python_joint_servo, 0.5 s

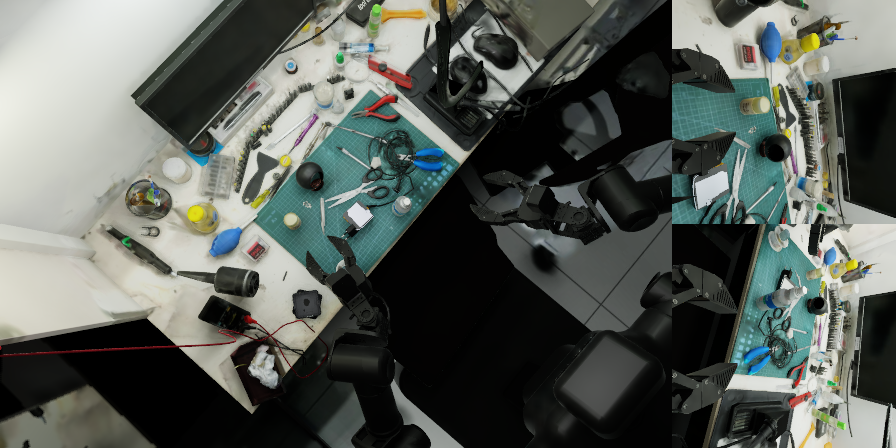R joints -150 -108 158 -152 -101 36 -49, 391 -222 135, 72 20 -66, 26 -96 0, 69. L joints -28 25 -17 -114 67 68 45, 591 120 98, 78 -15 -61, -20 -98 0, 55. Camera 513 160 1434, 7 -8 -99, -75 -66 0
right.servo_j([-2.613, -1.891, 2.752, -2.654, -1.761, 0.629, -0.848])
right.gripper.move(0.069)
left.servo_j([-0.493, 0.432, -0.294, -1.983, 1.169, 1.188, 0.781])
left.gripper.move(0.055)

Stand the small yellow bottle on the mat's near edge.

right.gripper.move(0.070)
left.servo_j([-0.626, 0.405, -0.357, -1.797, 1.089, 1.146, 0.683])
left.gripper.move(0.056)
